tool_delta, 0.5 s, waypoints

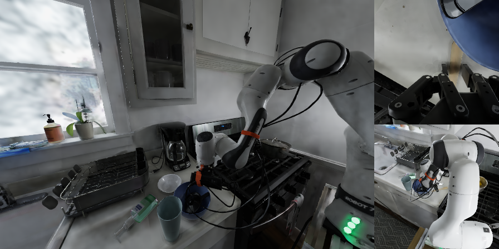R 94 481 511, 7 97 25, -96 0 28, 31. Camera 495, -1 22 97, 100 3 0

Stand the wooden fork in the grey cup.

R500501500500501499469
